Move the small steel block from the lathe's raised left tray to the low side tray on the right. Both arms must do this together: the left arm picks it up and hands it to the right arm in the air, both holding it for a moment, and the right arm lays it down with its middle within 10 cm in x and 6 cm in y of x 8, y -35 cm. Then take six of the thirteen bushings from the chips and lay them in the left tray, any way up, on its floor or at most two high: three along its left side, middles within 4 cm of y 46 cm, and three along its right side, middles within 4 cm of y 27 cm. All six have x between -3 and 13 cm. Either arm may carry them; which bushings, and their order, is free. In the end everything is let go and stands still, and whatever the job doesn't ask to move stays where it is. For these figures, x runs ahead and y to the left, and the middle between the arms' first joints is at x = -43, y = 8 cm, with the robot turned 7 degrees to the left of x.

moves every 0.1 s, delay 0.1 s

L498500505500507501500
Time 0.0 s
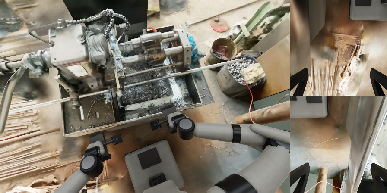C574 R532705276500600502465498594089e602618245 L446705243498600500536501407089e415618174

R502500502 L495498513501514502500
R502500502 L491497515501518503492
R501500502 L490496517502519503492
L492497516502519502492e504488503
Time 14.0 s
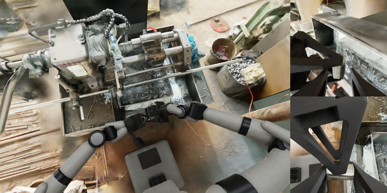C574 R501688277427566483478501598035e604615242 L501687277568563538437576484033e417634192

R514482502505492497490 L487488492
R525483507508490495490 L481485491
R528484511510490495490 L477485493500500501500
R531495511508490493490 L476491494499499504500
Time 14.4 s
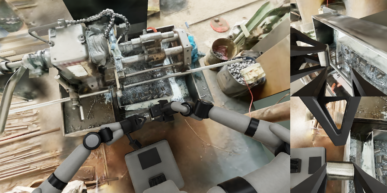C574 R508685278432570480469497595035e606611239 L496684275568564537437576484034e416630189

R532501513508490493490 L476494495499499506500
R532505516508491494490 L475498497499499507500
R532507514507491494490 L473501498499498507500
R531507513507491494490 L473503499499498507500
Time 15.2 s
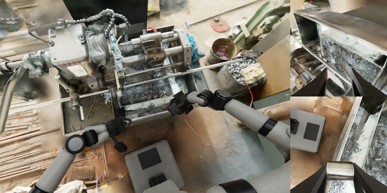C574 R533689288452585481444487582035e608607234 L478684272556575536427565480034e415621182

R533509513506491493490 L470504499499498508500
R531508512507490494490 L469504500499498508500
R532508512507491493490 L469504500498497508500
R533508513506491493490 L470504499498498508500
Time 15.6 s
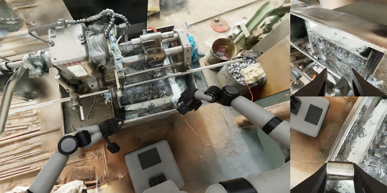C574 R546693293462591484433485573035e609608234 L468686271548580536422557477034e415618180

R532507514506491493490 L471503499499498508500
R532508514507491493490 L470503499499498508500
R530508513507490493490 L470503499498498508500
R530507514506491494490 L469503500498498509500
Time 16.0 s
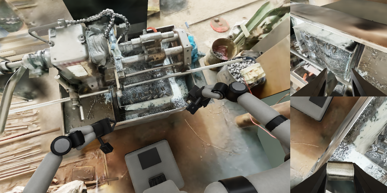C574 R559696298474596488423487563035e609608235 L458688271540585535417549474034e415616179

R529506516507491494490 L470503499499498508500
R528506516507491494490 L470502499499498508500
R526506516507490495490 L470503498498498508500
R527505517507490495490 L470502499499498508500
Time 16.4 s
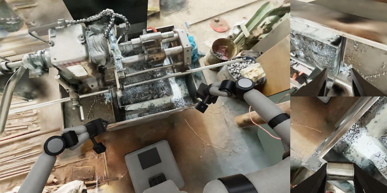C574 R573699304485599495415490552035e609610236 L448689270530589534413540471034e415615178

R527505517506491494490 L471502499499498508500
R526505517506491494490 L470503498498498508500
R526505517507490494490 L470503498498498508500
R526507516507490494490 L471502499499498508500
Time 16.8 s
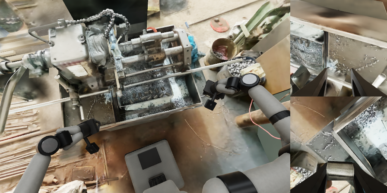C574 R585701311494600503409494540035e608612238 L438691270521592532410531468034e415615178

R525510516506490494490 L471502499499498508500
R520515514506491495490 L470502498498498508500
R515519512505491495490 L469502498498498508500
R511526509503495497490 L471502499498498507500
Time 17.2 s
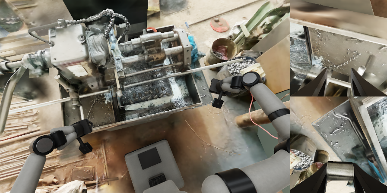C574 R596705318503599512404500528035e608616241 L427693269511595531409522466034e415614178

R507530509 L472502499499498507500
R502535505 L472503498499498508500
R498536504 L473504497498498507500
R495536503 L472505497497498507500
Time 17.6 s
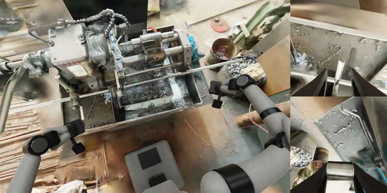C574 R600717320505599514403501526035e607624244 L417693268501596530408512463034e415614178

R495536504 L471505497498498507500
R495536503 L477506498498499507500
R494536503 L477506498498498506500
R494536503 L486504499498499503500
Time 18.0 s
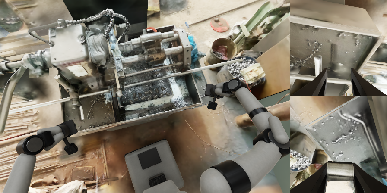C574 R600731321505599514403501525035e604633247 L406695267490596527408502461034e415615178

R494536503 L494502499
R494536502 L500502499
R493536502 L500502499
R494529502 L499502499
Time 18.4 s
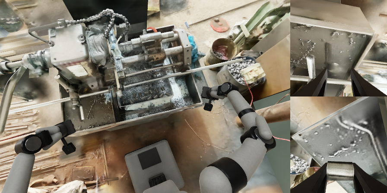C574 R600744322505599514403502525035e600644250 L403695267489596526408500460034e415615179

R493522502
R494513502
R495507501
R496503501499499502518
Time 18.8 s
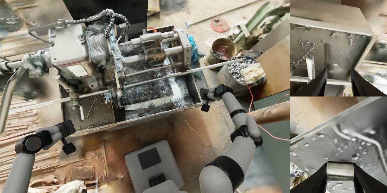C574 R599752323505599514403501526035e596651252 L403696267489596526408500460034e415615179

R498501501499499501518
R500500500500500501515
R500499500
R500489499
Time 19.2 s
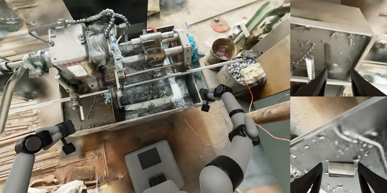C574 R600753322505599514403501526051e595651252 L403696267489596526408500460034e415615179

R499481499
R500481499
R500483502
R497485501
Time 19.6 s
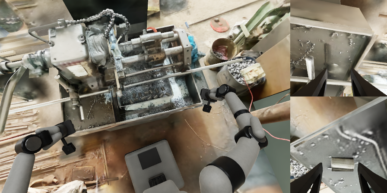C574 R600749321503599513403500526051e598647251 L403696267489596526408500460034e415615179

R496487501
R497490501
R497492501
R496493501
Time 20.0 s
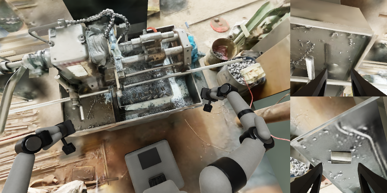C574 R599745320503599513403500526051e601644250 L403696267489596526408500460034e415615179

R496493501
R497492501
R497492501
R498495501
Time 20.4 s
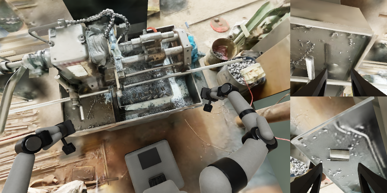C574 R599743320503599513403500526051e601642249 L403696267489596526408500460034e415615179

R497497502
R497499501
R497499501
R496499501
R496499501
R497499501
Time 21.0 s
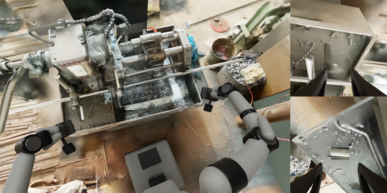C574 R598742320503599513403500526051e602641249 L403696267489596526408500460034e415615179

hold
hold
R499482499
R500465499
R504450503
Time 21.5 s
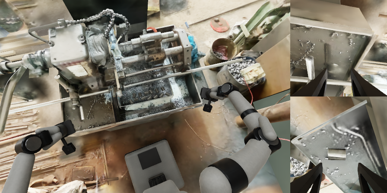C574 R596739319502599512403499525051e603638248 L403696267489596526408500460034e415615179

R508446503
R503449498500499499489
R500452497499499499489
R491457499500498500493
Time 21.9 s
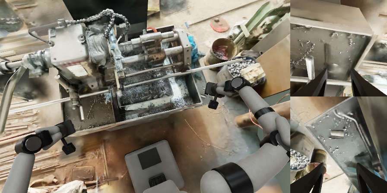C574 R597719320503599514403500525043e606625245 L403696267489596526408500460034e415615179

R482463502500496500500
R473477501500493500500
R468486502500491500500
R463496502500490500500
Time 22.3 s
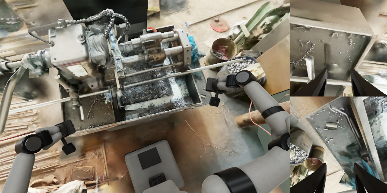C574 R590706321503599515402500520039e607618243 L403696267489596526408500460034e415615179

R462500502499490501500
R462501503500491501500
R464501503500491500500
R463501504501491499500
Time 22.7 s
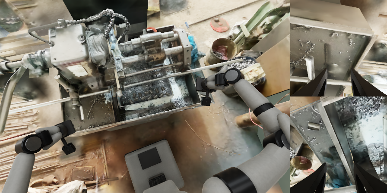C574 R576705322500599515400499509039e604621246 L403696267489596526408500460034e415615179

R463503504500491499500
R463504503500491500500
R464505503500491500500
R466505503501491500500
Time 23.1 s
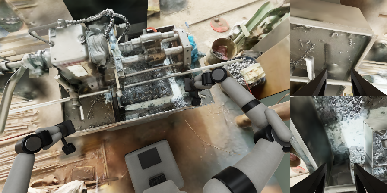C574 R561707323499599514400499497039e600625251 L403696267489596526408500460034e415615179

R464504504501491500500
R466506503501492500500
R466507503501492500500
R468508503501492500500
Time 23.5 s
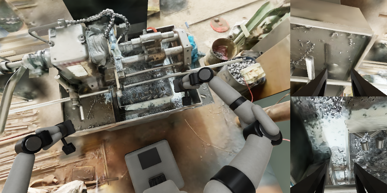C574 R547709323496599515401499485039e595630255 L403696267489596526408500460034e415615179

R468510502500492499500
R467510501500492500500
R467511501500492500500
R468512502501492500500
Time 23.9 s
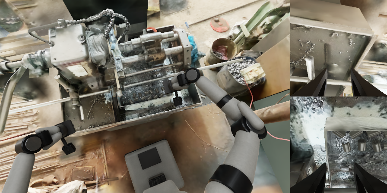C574 R534713324495599516403499475039e588635259 L403696267489596526408500460034e415615179

R468515502500492500500
R480510501500495501500
R485514500499496501500
R490518502499497500500
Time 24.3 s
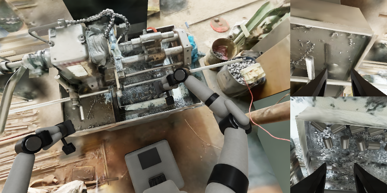C574 R523716326494598518406501466039e580640262 L403696267489596526408500460034e415615179

R486519501499497501500
R489513497
R496512499
R499512502
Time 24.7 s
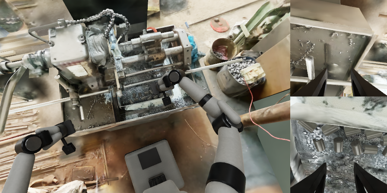C574 R519721326493598518407500463039e576644263 L403696267489596526408500460034e415615179

R500513501
R498511499
R499509500
R500508501
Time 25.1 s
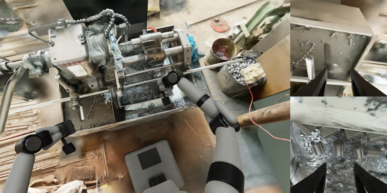C574 R519725327494598518407501463039e574646264 L403696267489596526408500460034e415615179

R499508500
R499508500
R500508500
R501506500
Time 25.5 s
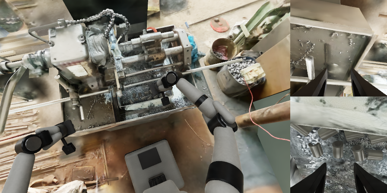C574 R518727327494598518407501463039e573647264 L403696267489596526408500460034e415615179

R501504500
R501502500
hold
R501502500
R501502500
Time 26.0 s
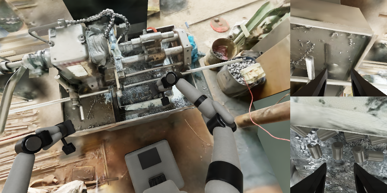C574 R518727327494598518407501463039e572648264 L403696267489596526408500460034e415615179

R502502499
R501501498
hold
hold
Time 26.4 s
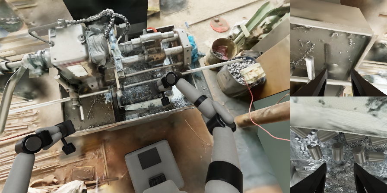C574 R518728327493598517407500463039e572648264 L403696267489596526408500460034e415615179

hold
R501507502500500500493
R502514503500500499493
R501519502
R498519500
R497514502
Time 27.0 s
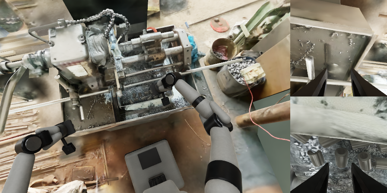C574 R519733328494598517407501463032e570650264 L403696267489596526408500460034e415615179

R498512502
R497510502
R498509502
R498506502500500501468
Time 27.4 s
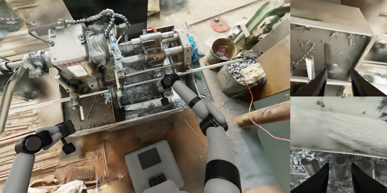C574 R519738329494598516407501463032e567652264 L403696267489596526408500460034e415615179

R498503501500500501468
R502502502501501500481
R506502502501501499483
R506492500501501499482
